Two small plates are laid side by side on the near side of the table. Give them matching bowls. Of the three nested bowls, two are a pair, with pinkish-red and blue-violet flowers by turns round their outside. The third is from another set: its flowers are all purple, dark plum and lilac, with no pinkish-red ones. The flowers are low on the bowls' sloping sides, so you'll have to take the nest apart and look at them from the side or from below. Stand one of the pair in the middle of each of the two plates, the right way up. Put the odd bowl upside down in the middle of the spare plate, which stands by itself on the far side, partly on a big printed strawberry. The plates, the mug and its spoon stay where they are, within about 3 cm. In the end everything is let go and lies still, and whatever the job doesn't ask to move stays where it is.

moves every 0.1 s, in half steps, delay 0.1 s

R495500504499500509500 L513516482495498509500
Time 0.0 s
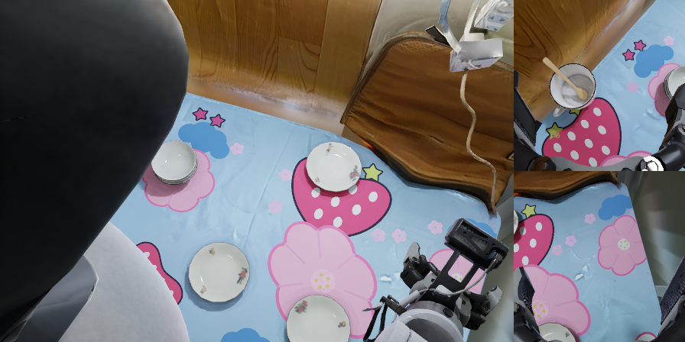C564 R574687300548559565580502440121e497681207 L435681405574558534541502409121e371667311

R492500509498500520500 L526534467490496517500
R491494516498500531500 L547558437484494528500e484492488
R488490521496500539500 L560574419479490536500e480488498
R489488524498500540500 L567580407478494543500
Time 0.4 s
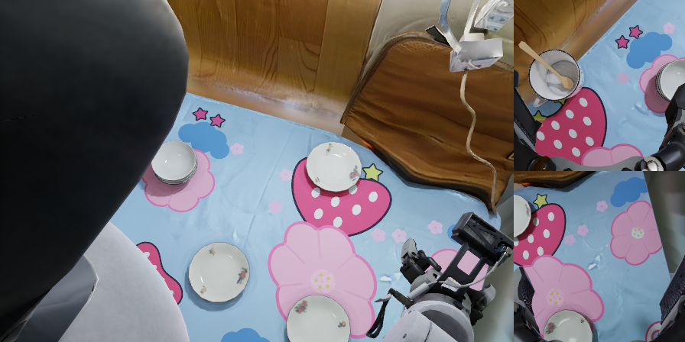C564 R571688302536569563578515440121e502681211 L441690397561572533548500412121e370667310

R488486525499500541500e590480512 L569576408477496540500
R487490523497500542500e635458458 L574570411482496531500e516502541
R496494511491498536500 L576570412484496528500e517500547
R501498505489500531500 L562564420488500521500
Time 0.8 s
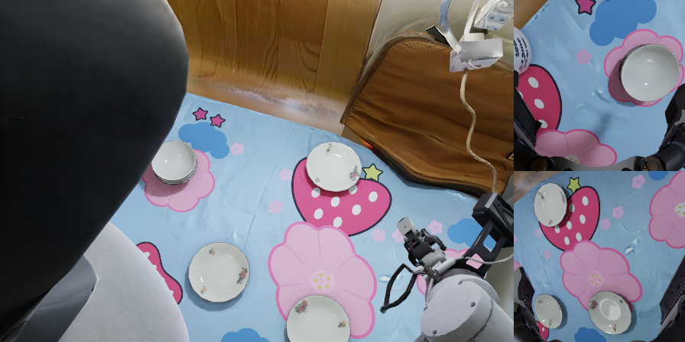C564 R566685308508578562568542440121e521675213 L455708377534591523554501416121e373668315

R499498509493500528500e578454485 L555552432493502512500
R501498505495498520500e553466489 L539538448495500504500e508500514
R506500501496500511500 L530526464e494492522
R502500501497502505500 L511514485
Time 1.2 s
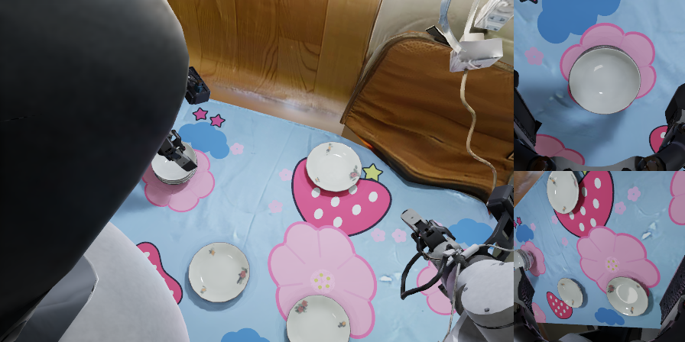C564 R565684310495580560562550439121e533669210 L463716367530593520555500416121e377669318

Re509492496 L503504495
Re508494493
hold
hold
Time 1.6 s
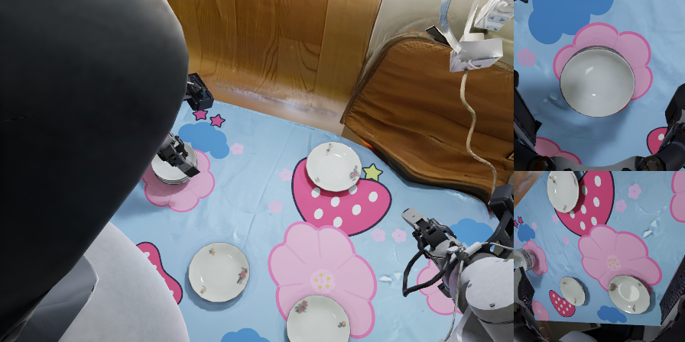C564 R565685310494580559561550438121e535668210 L464717365529594520554501416121e376668319

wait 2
L496512500
L492524498
L488540493e483488506
L491544492e482488511
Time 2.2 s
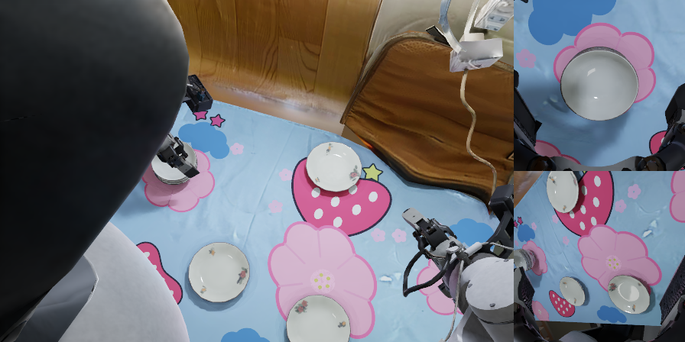C564 R565685310494580559561550438121e535668210 L464720366530593520554501416121e375668319

L488540493
L492524493
L496520495
L498522496e496494511
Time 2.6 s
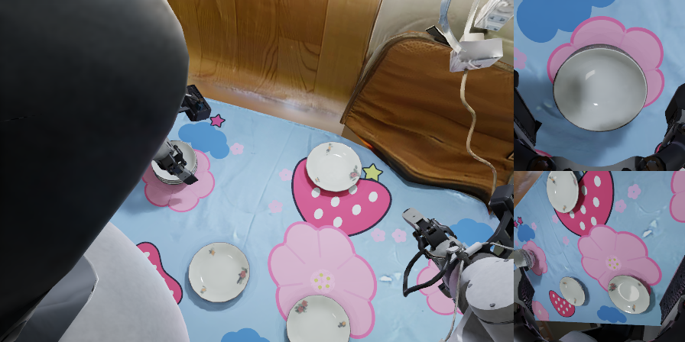C564 R565685310494580559561550438121e535668210 L462726365530593520554501416121e373666320

L499522495e495494513
L497518498
L499514497
L499514497
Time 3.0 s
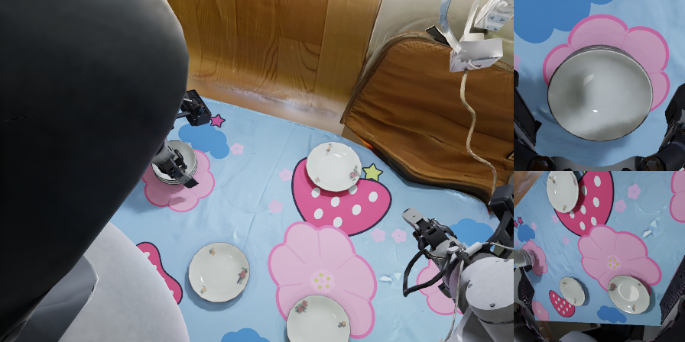C564 R565685310494580559561550438121e535668210 L462729365530593520554501416121e372665321

L499514497
L500514496
L500510496499502502493e499496509
L500504496499502502493e498496511
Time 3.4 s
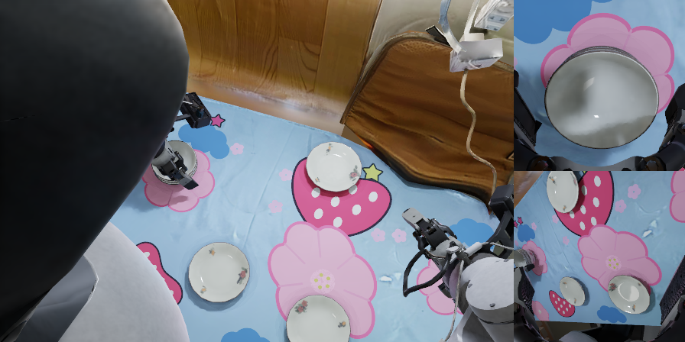C564 R565685310494580559561550438121e535668210 L462732365529594520554501416120e372666321

L500500500500500500486
L501502498500500500486
L501502498500500500486
L499502497500500500486
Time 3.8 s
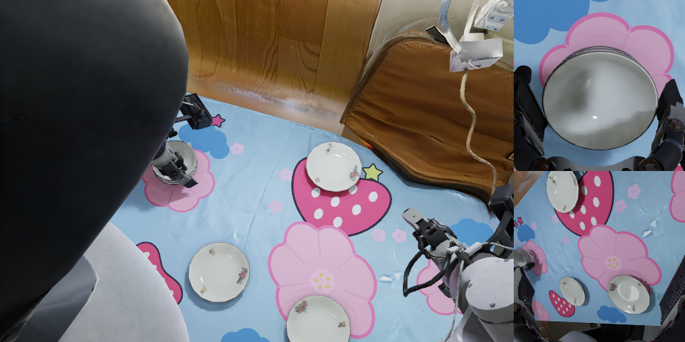C564 R565685310494580559561550438121e535668210 L462732365529594520554501416103e372665322

L500502500500500500486
L499502497500500500493
L499502497500500500493
L499502497500500500493
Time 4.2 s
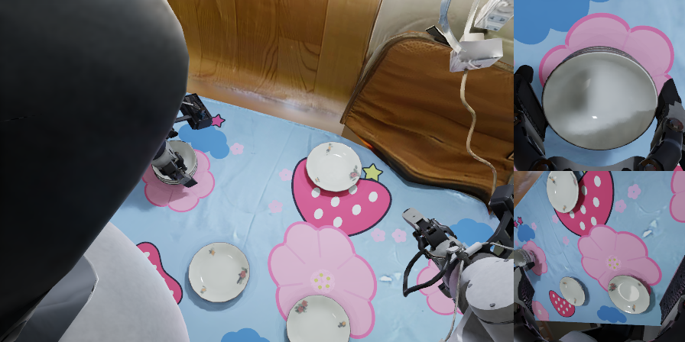C564 R565685310494580559561550438121e535668210 L462732365529594520554501416102e372665322

L499502497
L499502497
L498500499
L500500500
L500476500
L500452500
L507414495
L511392485
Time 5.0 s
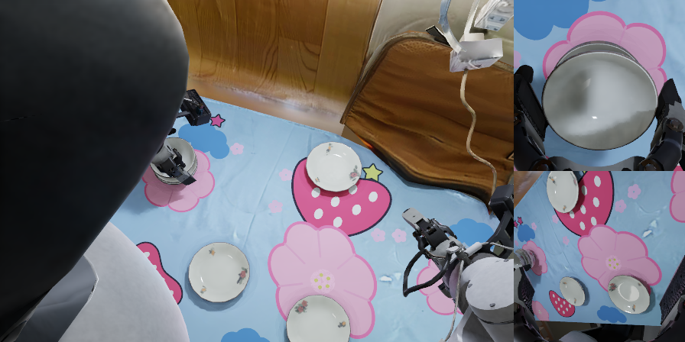C564 R565685310494580559561550438121e535668210 L462726364528594520554501416102e371664323

L527406469e501484542
L534436453e509486544
L528466451
L523482465
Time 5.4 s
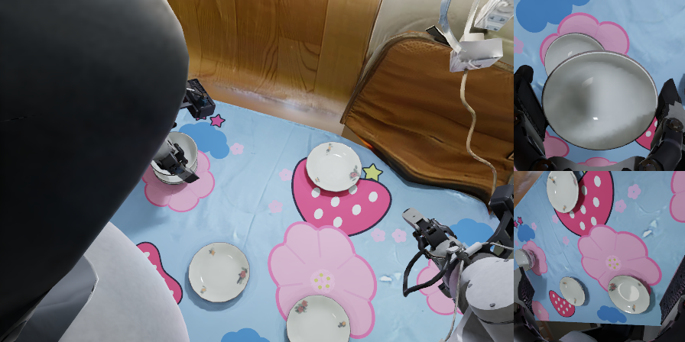C564 R565685310494580559561550438121e535668210 L466710356528594520555501416102e372662329

L513492482e506492522
L507496492e501490522
L500496504
hold
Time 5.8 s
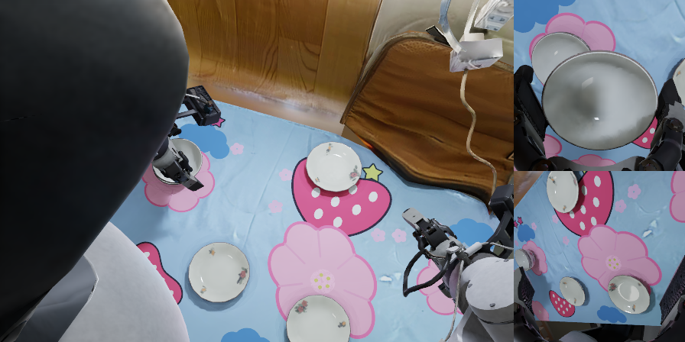C564 R565685310494580559561550438121e535668210 L468709353529594520554501416102e373661332

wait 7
L518502480500508500490
L535504463500514500490
L562506432497522501490e552512530
L579508414497530501490e571516534
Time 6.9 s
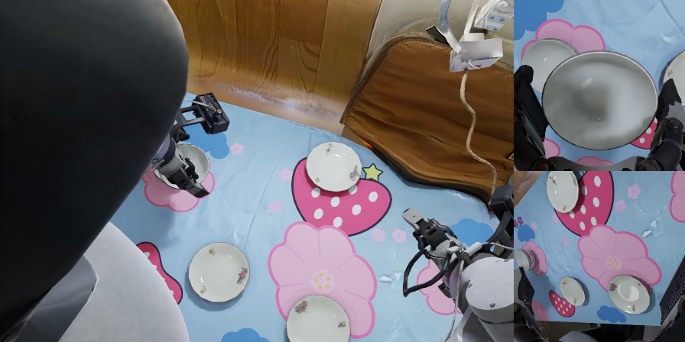C564 R565685310494580559561550438121e535668210 L473709348530594518548502412102e377663333

L587506409500534500490
L586506406501532498490
L587506405499532497490
L584508405500534500490e599506520
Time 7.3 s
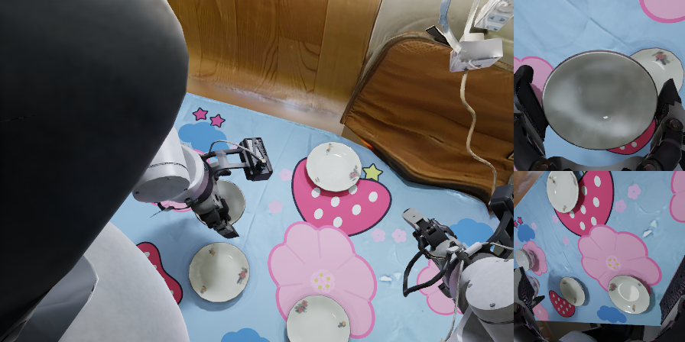C564 R565685310494580559561550438121e535668210 L490710330533594511527501404102e393667337

L586506406500532500490e603502513
L587506409500532500490
L586508406500532500490
L586508406500530500490
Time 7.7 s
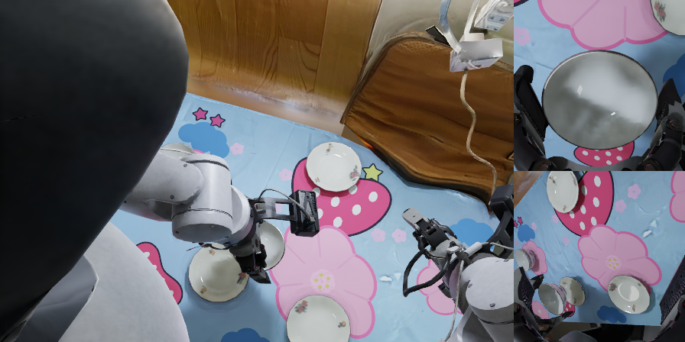C564 R565685310494580559561550438121e535668210 L507712311534594503504501400102e413668337

L586512406500528500490e601488477
L585518408500524500490e598482473
L572524423501516498490
L559526433500510500490
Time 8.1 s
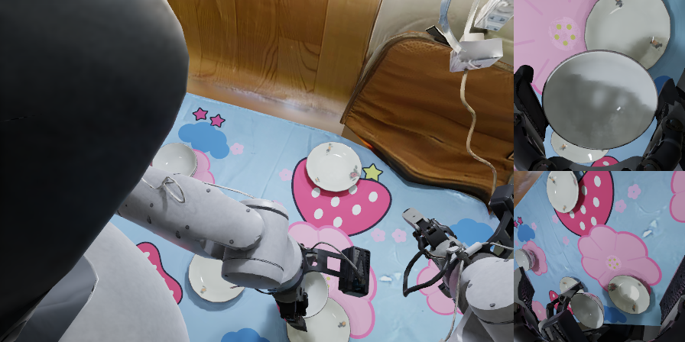C564 R565685310494580559561550438121e535668210 L524715293535594496486501401102e432667331

L540522451500506500490
L529516466e535486488
L513510485e521488500
L505502496
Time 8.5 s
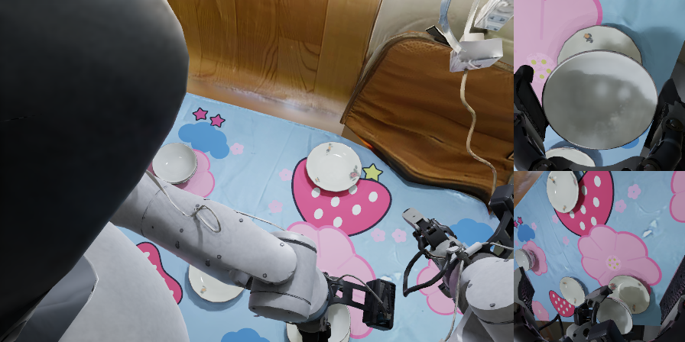C564 R565685310494580559561550438121e535668210 L531720284535594495482501402102e441665326

hold
hold
hold
hold
hold
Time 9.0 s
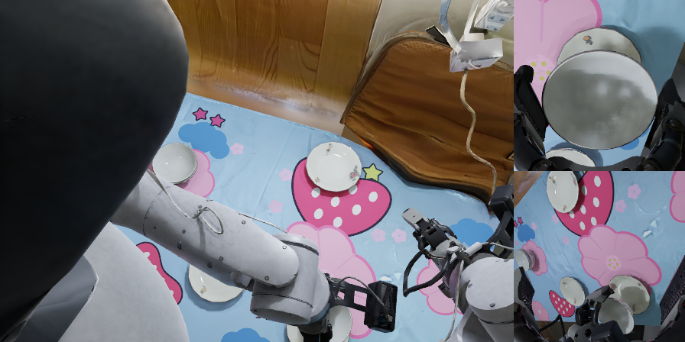C564 R565685310494580559561550438121e535668210 L532720284535594495482501402102e441665326

hold
L500512500
L499524502
L498538503
L498542503
L496538502e503498502
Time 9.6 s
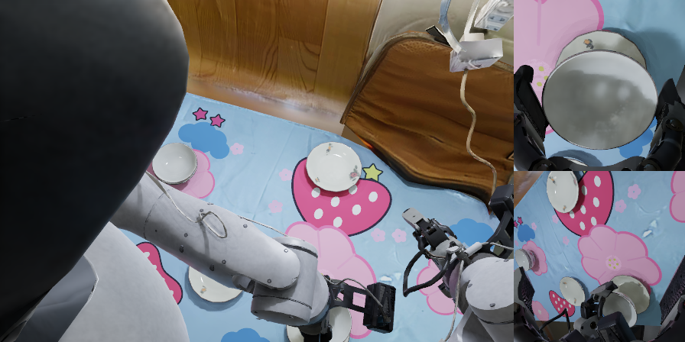C564 R565685310494580559561550438121e535668210 L532725284536593495482501402102e441665325

L497520498e506494506
L499516506
L500518507
L498520503
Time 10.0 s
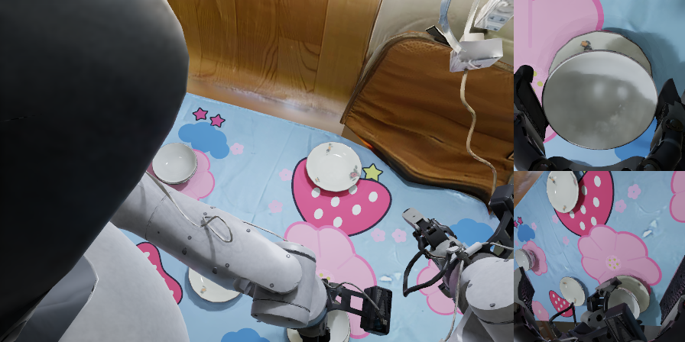C564 R565685310494580559561550438121e535668210 L532729284536593495482501402102e441665325

L497518501
L498514499
L498512499
L497512498
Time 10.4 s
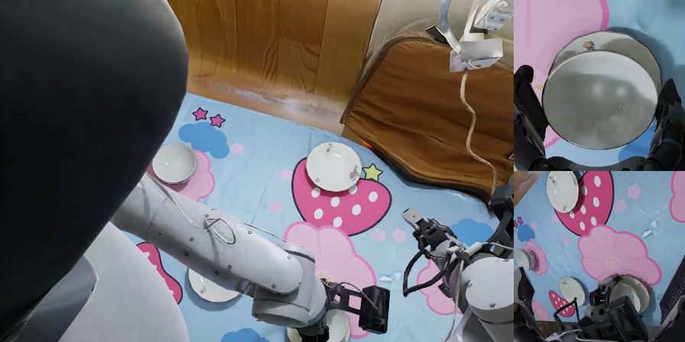C564 R565685310494580559561550438121e535668210 L532733285535593495482502402102e441665325

L497512498
L498508499499500502515
L499504497499500502515
L499500497500502500511
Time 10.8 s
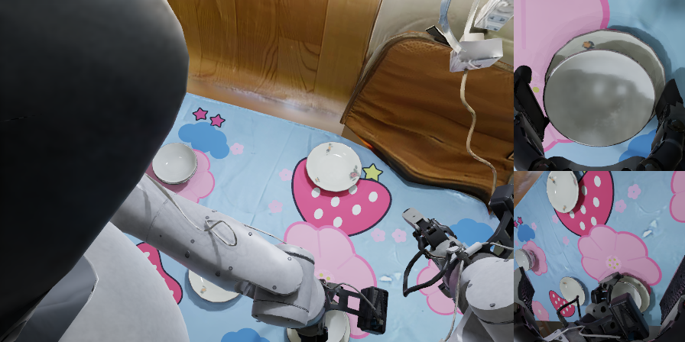C564 R565685310494580559561550438121e535668210 L532734285535594495482501402109e441666324

hold
hold
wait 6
L500474500
L500448500
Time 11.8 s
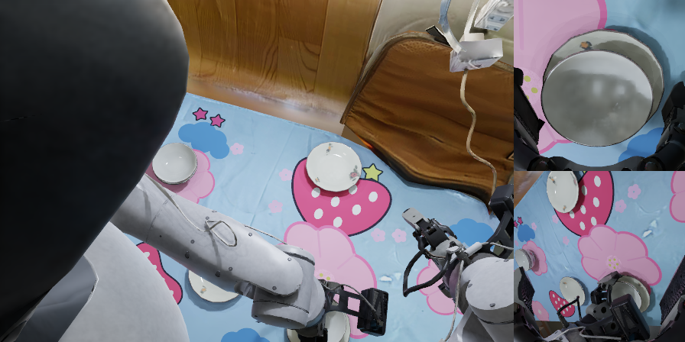C564 R565685310494580559561550438121e535668210 L531734285535594495481501402115e441665325

L496412511500496500500
L484390523500492500500
L462416554499484497500
L438454580499476497500
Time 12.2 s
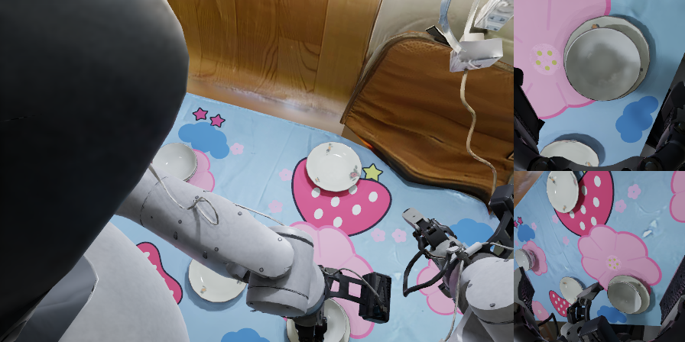C564 R565685310494580559561550438121e535668210 L527714290535594497487501401115e437663333

L419486597500472500500e419490578
L417494593500472500500e413484575
L416498599502472501500
L416498595500472500500
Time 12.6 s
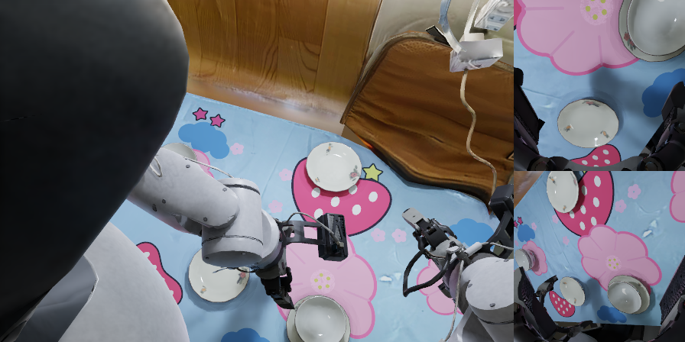C564 R565685310494580559561550438121e535668210 L513713307535594503506501400115e423661345

L414500594500472500500
L414500594500472500500e399470539
L414500594499472502500e399462532
L415498596500472500500
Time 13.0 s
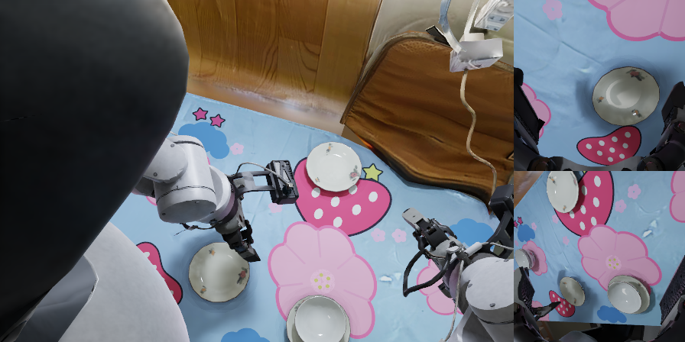C564 R565685310494580559561550438121e535668210 L495712327534594510526501403115e402657353

L415500596500470500500
L413502595499470502500
L413510595499474502505
L413518595502478501505
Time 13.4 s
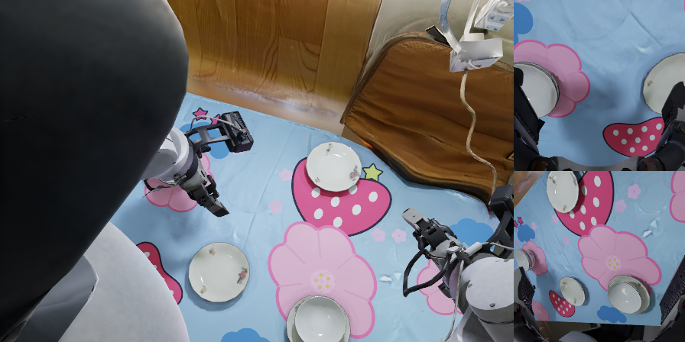C564 R565685310494580559561550438121e535668210 L479712346531594516545500411116e383648355

L424526581501484503500
L433532568501490503500e447472484
L453528549501494503500e463486484
L465524533
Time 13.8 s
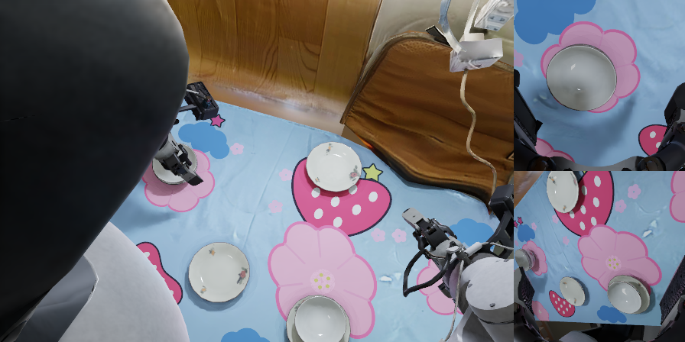C564 R565685310494580559561550438121e535668210 L464718363529594520553502415120e369640353

L485512514
L493506505
L499502502
L499500502
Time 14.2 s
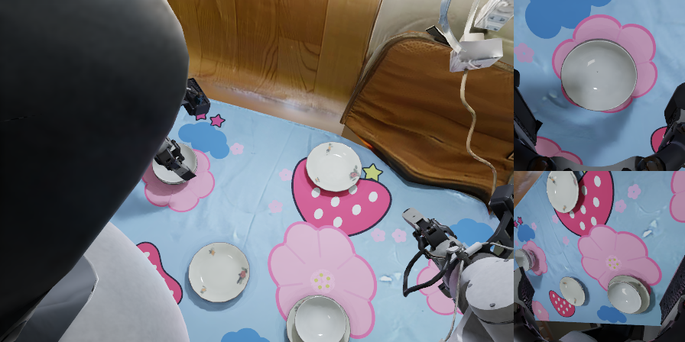C564 R565685310494580559561550438121e535668210 L462719365529594520553502415120e368639353

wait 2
L500512500
L500526500
L499540497
L498544496
L498540496
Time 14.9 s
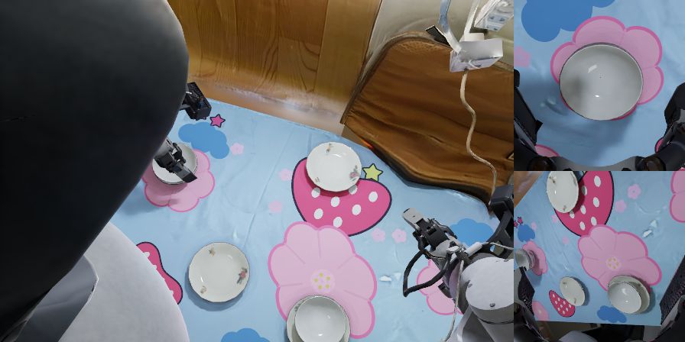C564 R565685310494580559561550438121e535668210 L462724365529594520553502415120e368641352

L500522496
L500518496
L501520498
L499520497
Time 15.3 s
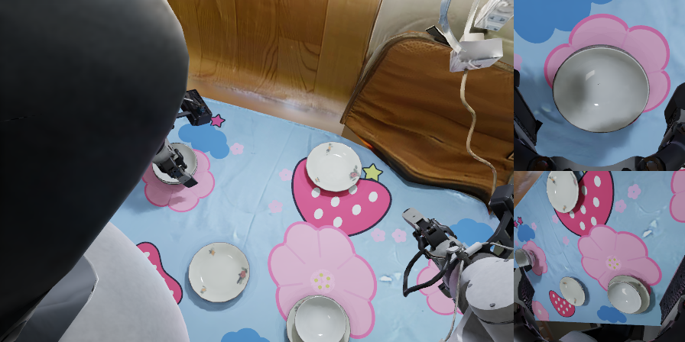C564 R565685310494580559561550438121e535668210 L462729365529594520554502416120e369644350

L499516497
L499516497
L499516497
L501514498
